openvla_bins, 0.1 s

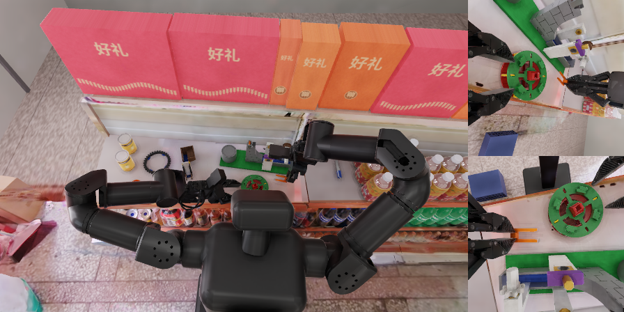R 236 95 1152, -8 49 87, 19 -85 50, 9. L 28 149 1145, 76 7 64, 33 81 -49, 50. Camera 1088, 1 -53 -85

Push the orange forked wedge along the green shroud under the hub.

112 128 127 127 118 104 0 128 128 128 128 128 128 125
